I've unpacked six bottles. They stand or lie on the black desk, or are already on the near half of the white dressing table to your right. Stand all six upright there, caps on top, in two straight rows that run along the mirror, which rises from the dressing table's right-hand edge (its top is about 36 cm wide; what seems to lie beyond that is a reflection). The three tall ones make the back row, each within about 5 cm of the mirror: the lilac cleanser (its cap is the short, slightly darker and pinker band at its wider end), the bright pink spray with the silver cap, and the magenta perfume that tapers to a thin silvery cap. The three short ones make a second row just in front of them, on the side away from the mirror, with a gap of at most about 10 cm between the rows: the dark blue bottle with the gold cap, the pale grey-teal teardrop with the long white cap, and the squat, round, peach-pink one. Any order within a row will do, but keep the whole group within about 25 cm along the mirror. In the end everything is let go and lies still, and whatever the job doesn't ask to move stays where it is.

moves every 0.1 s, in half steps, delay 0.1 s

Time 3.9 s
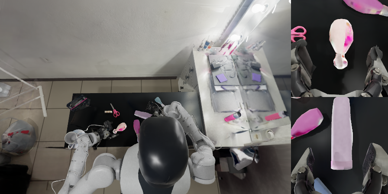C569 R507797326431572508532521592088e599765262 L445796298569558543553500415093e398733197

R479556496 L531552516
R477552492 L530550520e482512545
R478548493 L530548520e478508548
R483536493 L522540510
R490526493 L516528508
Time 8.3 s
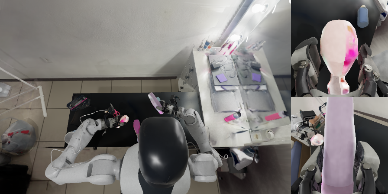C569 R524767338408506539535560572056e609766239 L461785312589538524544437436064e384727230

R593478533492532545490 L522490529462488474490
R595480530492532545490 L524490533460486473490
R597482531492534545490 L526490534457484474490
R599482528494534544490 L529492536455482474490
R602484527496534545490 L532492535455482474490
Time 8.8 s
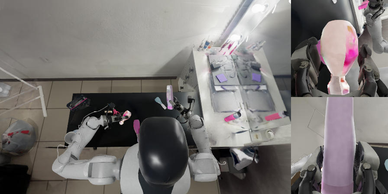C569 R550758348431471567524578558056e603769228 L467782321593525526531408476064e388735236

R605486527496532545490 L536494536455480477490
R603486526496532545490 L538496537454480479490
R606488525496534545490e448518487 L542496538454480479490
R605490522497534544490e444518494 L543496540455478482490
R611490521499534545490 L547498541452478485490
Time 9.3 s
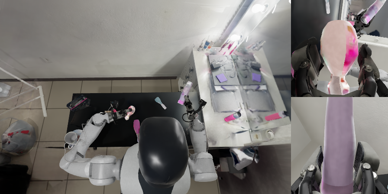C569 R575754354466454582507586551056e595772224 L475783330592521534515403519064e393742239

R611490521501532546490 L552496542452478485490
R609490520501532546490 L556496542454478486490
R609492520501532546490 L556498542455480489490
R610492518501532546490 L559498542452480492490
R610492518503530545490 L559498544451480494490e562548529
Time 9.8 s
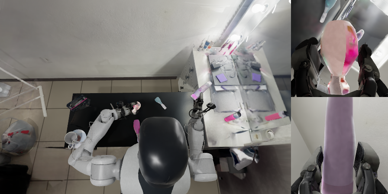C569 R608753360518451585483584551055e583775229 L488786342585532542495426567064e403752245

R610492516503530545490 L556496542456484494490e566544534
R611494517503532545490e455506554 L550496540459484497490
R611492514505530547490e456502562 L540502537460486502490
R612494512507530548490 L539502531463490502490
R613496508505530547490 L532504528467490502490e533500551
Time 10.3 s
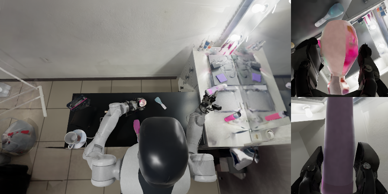C569 R634753364555464575466573559055e575776240 L498789350579548538485455588064e417760253

R610496508505530547490 L525506524469492503490e517488554
R608496507507530548490 L518514517471496507490
R607496506507528548490 L517512514472498506490
R606498503507526548490 L518512509475498505490e507478548
R605498501505528547490 L512514511477498506490e496470550
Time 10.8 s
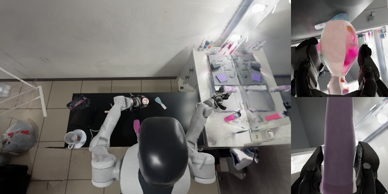C569 R663756365583495556455553572055e573772259 L503793354575561526481482596064e424759265

R603500497505528547490e518450596 L506520506477500509490
R600502497507526548490e526440594 L503520507478500507490
R598510493507524550490 L507520504483500503490e498474535
R595512491507522550490 L505522503486500503490e491472532
R590520488507522550490 L499528502493500503490
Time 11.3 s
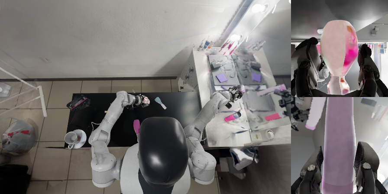C569 R688761363587533536454530583055e581758281 L505798355571569514480500598064e425753274

R587528486507522550490 L501528503
R571534487506518542490 L503522499e492488509
R557536490504514537490 L507516497e487482513
R537538491504508529490 L500512500
R527532492504506522490 L502508501
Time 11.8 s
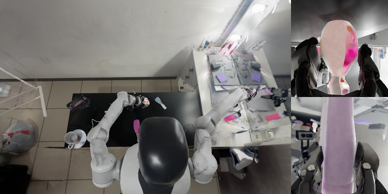C569 R705771360572564526460509591055e598741291 L504804355571570513480502598064e423750277

R518532495503504514490
R511530498502502508490 L503498502e487482513
R507528497 L504496501e484478516
R504526498
R504522498
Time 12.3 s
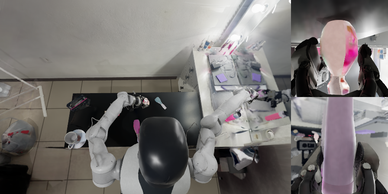C569 R708780359566570526461503592055e605736291 L504805355570570513480502598064e421747279

R502520497 L504496501
R502512497 L503498499e491482511
R504510498 Le488480514
R504504498
R502504497
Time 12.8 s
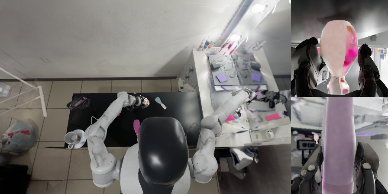C569 R708783359567570526461503592055e605736290 L504805355570570513480501598064e420745280

R499504497
R499504497
R499504497
R499504497
R499504497
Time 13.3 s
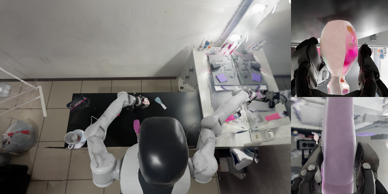C569 R709783359567570526461503592055e605736290 L505805355571569513480501598064e420745280

R499504497
hold
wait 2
R500502500500500500516 L500500500500500500516
R500500500500500500516 L500498500500500500516
R500500500500500500513 L500498500500500500513
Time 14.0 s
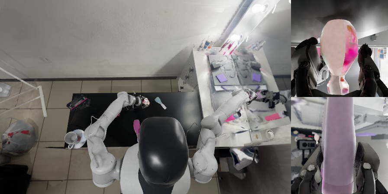C569 R708784358566570525462503592067e605736290 L505804355571569513480501598076e419745280

R501492503
R501492503 L497504501
R503494502
R502496501
R502496501
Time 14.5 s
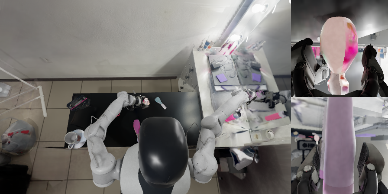C569 R708783359567570525461503592069e605736290 L505804355571569513480501598078e419745280

R502496501
hold
hold
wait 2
R487494494 L488494497
R476488489 L474488495
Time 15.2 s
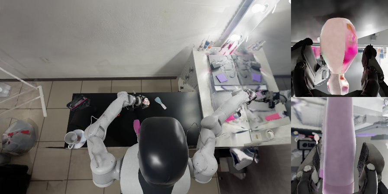C569 R708782359567570526462503592069e604737290 L504805355571569513480501598078e418744280

R455480484497500498500 L453478491503502502500
R441472477495500497500 L440470486505502503500
R433472484482494483500 L438468485519510511500e435462478
R435478490467488471500 L443472481533518519500e435458476
R428486496460482466500 L453472473539524524500
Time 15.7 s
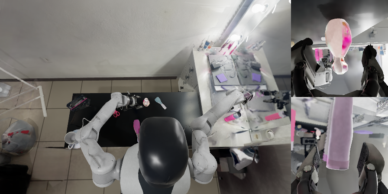C569 R694775354573565519460519589069e589749288 L489798352565573519487486598078e406739275

R429488491460480466500 L461472469542528523500
R435492483460478466500 L475474462539532521500
R442494478459478468500 L483478457536534522500
R448498473459478468500e462550446 L497480457534538521500e467460485
R451498472461476469500e466548439 L506482456533540519500e472460491
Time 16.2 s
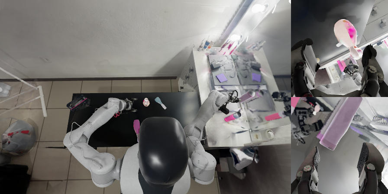C569 R680772351587548514457558569069e579760279 L482792346557577529517455588078e396731268

R453502469460476471500 L512484457531542518500
R457498464458476469500 L516486458528542519500
R458498462458476469500 L521486458527544518500
R461500462458476469500 L523486458525546517500
R463502458458476469500 L522490457525546517500
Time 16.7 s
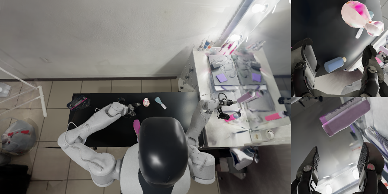C569 R669771344594529519466588532069e575771261 L486789336554579530555440558078e392724267

R465500455458476469500 L522492457525546517500
R467502452458476469500 L522492457523548516500
R471502450458476469500e510512398 L521492458522548517500
R475502447457478471500e516504397 L519496460522548517500
R477504444456480473500 L521496458522548514500
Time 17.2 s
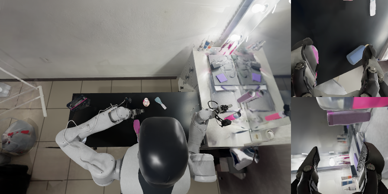C569 R660770332594512533492599487069e579775235 L491787326553581525582444509078e391718270

R482502445455478470500 L519498457519550515500
R485502447455478470500 L516498458519550515500
R489500447455478470500 L514498461521550516500
R494500448455478470500 L512500460519550515500
R498502448454480472500 L509500461519550515500
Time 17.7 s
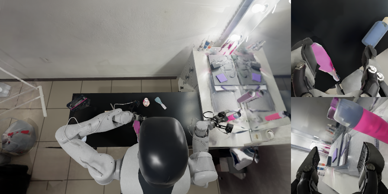C569 R657770320588504546520586454069e588770212 L494787317551584518583457465078e392713274

R502500451454482472500e545442417 L507502461519550515500
R504498455455480470500e546436427 L507502461517550514500
R507500457455482470500 L503502463516550516500
R510504463452482471500 L500500464516552516500
R510504471452480471500 L502500465517552514500e508498510
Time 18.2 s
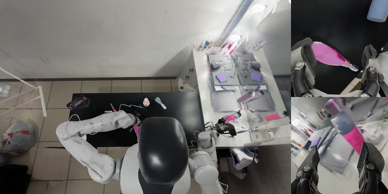C569 R657771310580504560549553431069e602755194 L495787309546588511562477425078e395709278

R514504478455480470500 L498500467517550514500e507502507
R517508485455482470500 L500500464514550514500
R519510496459484475500e547442495 L496500466516552516500
R519512503466486479500e538454504 L494500469516552516500
R519508503477492484500 L491500470514552514500
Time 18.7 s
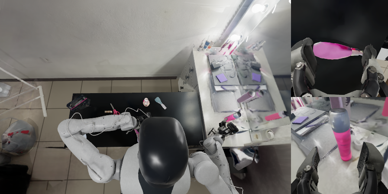C569 R661774307571512569569511428069e616737188 L495787301538592505522497402078e397707281

R516508506483494489500 L493500471514552514500
R509504504492496494500 L490502472513550516500e511500512
R504500501 L489500473513552516500e511504509
Re489508495 L489500476513552513500
Re487510494 L489500476513552513500
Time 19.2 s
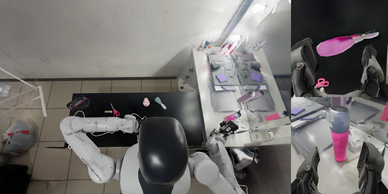C569 R663775308569514571572499431069e620733190 L492788294526597503469511406078e401705285

R504498498 L486502478513550516500
R503496499 L486502481512552518500
L486504486512552518500
L485506490513552516500e519500515
L483510489512552518500e521500516
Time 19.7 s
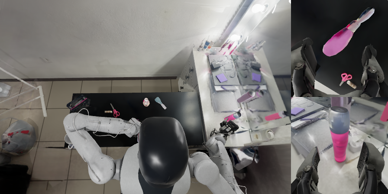C569 R663775308569514571572499430069e619734189 L488788291513599506427513433078e406703290

Re487512494 L485512490512550518500
Re486514496 L486516496514550519500
L487520498513548521500
L489520502512542518500e543474529
L491520506512536515500e544468527
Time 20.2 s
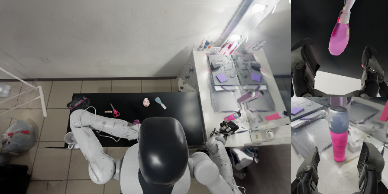C569 R663775307569514571572499430069e618735189 L486793290501599514404505472078e412702294

L489516509508524513500
L494514506506516509500
Re488510497 L498508503502508504500e519482511
Re488510497 L497504498e513482506
L495498504
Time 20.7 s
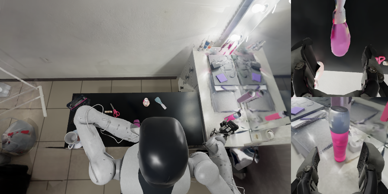C569 R663775308569514571572499430069e617736189 L485795291498598519401500485078e418698298

hold
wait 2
R506504506500500500506 L498510506500500500509
R508508513500500500506 L498520511500500500508
R521520523 L493538517499498502505e519496508
R528526533 L493548524e526494512
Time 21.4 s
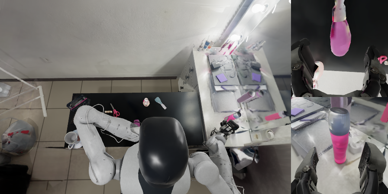C569 R665776310569514571572499430075e617739191 L484799293498598518401501484085e420698299

R537530539e508536539 L492552533
R540532541e506538542 L492554531
R539530535 L493550522e528500512
R534526535 L494544520e536488514
R524520526 L493526522
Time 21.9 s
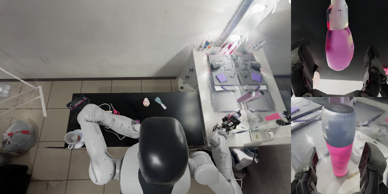C569 R674783320569514571572499430075e620745200 L483811301497598519401500484086e425699301

R518514517 L494518516
R507510507 L499510504e520486506
R503504502 L500504500e518486505
hold
R501504498
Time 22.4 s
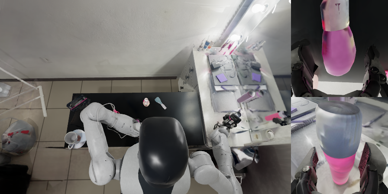C569 R676784322569514571572499430075e621747203 L483814303497598519401500484086e429697302

R501504498
R501504498
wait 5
R500500500500500500460 L500500500500500500460
R500500500500500500460 L500500500500500500460
R500500500500500500460 L500500500500500500460
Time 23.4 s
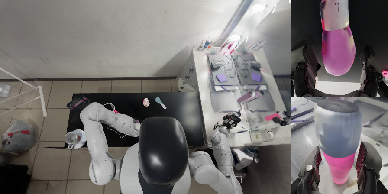C569 R676785322569514571572499430045e621747203 L482814302497598519401500484056e429697302

R500500500500500500460 L500500500500500500460
R500500500500500500460 L500500500500500500460
R500500500500500500460 L500500500500500500460
R500478500 L500478500
R500456500 L500456500
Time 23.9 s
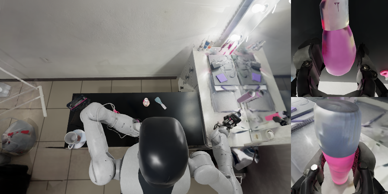C569 R676785322569515571572499430044e621746203 L482813302496598519401499484056e429695302

R499420502 L505426503
R499400502 L505406503e501404484
R499430504e503486488 L507438504e509426489
R498472503e495502497 L501476510506504499490
hold
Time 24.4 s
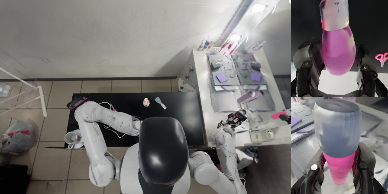C569 R676770321569515571572499430044e623741200 L482798302497598519401500485056e428682300

R499494502
R499494502
R499494502
R499494502
R501496503
R502496501
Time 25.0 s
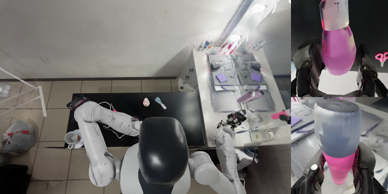C569 R676770322569514571572499430044e622742200 L482798302497598519401500485056e428682299

hold
hold
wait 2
R506488502503502499490 L504494501497494498490
R511476505504504498490 L504488501494490494490
R534474513507510497490 L513478506490484486490e487470487
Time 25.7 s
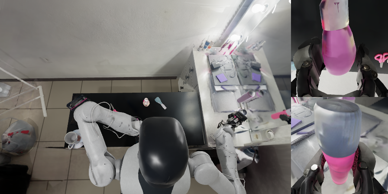C569 R677768322570513570571499430044e623742201 L483797302498598518402501483056e427681299

R553480521509512497490 L521474509486478481490e481468482
R578498528507516497490e506534557 L530472520483472474490
R590512534504518501490e506538574 L543476522479468469490
R590520541505520503490 L553482526477466466490
R584522547503522502490 L558486524476466465490
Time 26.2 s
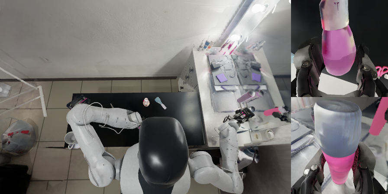C569 R694767328579508561561502421044e624748213 L491791304518598503410517460056e420679295

R568522543501522503490 L557490526476466465490
R555522539501520503490 L560492526477468463490
R539520531498518503490e489520577 L559494527475468462490
R531522523496518502490e485520569 L559496527474468463490
R521524516497518505490 L556496528474470463490
